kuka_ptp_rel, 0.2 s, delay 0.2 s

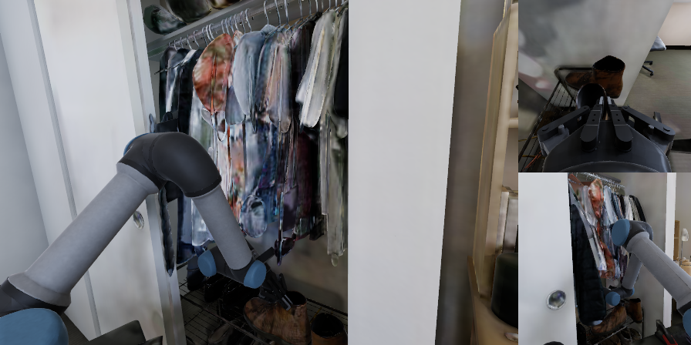R joints -182 -40 106 -159 -142 87, 585 -83 -68, -1 -79 -62, -100 0 0, 7. Camera -26 -464 496, 79 59 -18, 59 -81 -6

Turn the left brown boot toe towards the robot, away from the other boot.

GRIP(0.2)
